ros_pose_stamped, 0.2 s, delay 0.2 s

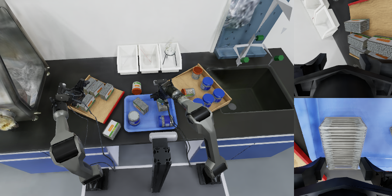R 466 -84 62, 34 4 -94, -13 99 0, 68. L 431 361 236, 78 -22 -58, -45 44 -77, 73. Camera -174 33 1032, 55 -2 -83, -5 -100 -1
right_pose: {position: {x: 0.4659, y: -0.0840, z: 0.0620}, orientation: {x: -0.062, y: 0.983, z: 0.009, w: 0.172}}
right_gripper: {position: 0.0683}
left_pose: {position: {x: 0.4312, y: 0.3615, z: 0.2360}, orientation: {x: -0.422, y: 0.782, z: -0.316, w: 0.331}}
left_gripper: {position: 0.0731}

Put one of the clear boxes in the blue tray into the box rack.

right_pose: {position: {x: 0.4484, y: -0.0742, z: 0.1039}, orientation: {x: 0.072, y: 0.982, z: 0.067, w: 0.158}}
right_gripper: {position: 0.0512}
left_pose: {position: {x: 0.4442, y: 0.3635, z: 0.2560}, orientation: {x: -0.291, y: 0.830, z: -0.201, w: 0.431}}
left_gripper: {position: 0.0717}
